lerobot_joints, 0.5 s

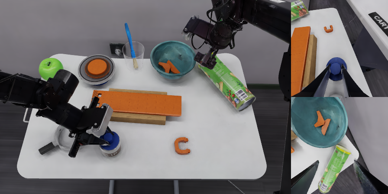R joints 10 126 101 -47 -1 -49, 493 -218 123, 28 8 -96, 83 -52 20, 87. L joints -21 105 46 -22 46 81, 231 84 75, -19 -72 -67, -97 25 1, 25. Camera -33 -27 708, 53 1 -85, 0 -100 -1
{"right_j1.pos": 10.0, "right_j2.pos": 125.8, "right_j3.pos": 101.4, "right_j4.pos": -47.0, "right_j5.pos": -1.2, "right_j6.pos": -49.4, "right_grip.pos": 99, "left_j1.pos": -20.7, "left_j2.pos": 105.4, "left_j3.pos": 46.0, "left_j4.pos": -21.8, "left_j5.pos": 45.6, "left_j6.pos": 81.3, "left_grip.pos": 29}

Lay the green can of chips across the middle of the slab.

{"right_j1.pos": 6.3, "right_j2.pos": 128.5, "right_j3.pos": 105.0, "right_j4.pos": -52.6, "right_j5.pos": -3.3, "right_j6.pos": -33.5, "right_grip.pos": 100, "left_j1.pos": -20.8, "left_j2.pos": 105.9, "left_j3.pos": 45.7, "left_j4.pos": -21.5, "left_j5.pos": 43.0, "left_j6.pos": 81.4, "left_grip.pos": 0}
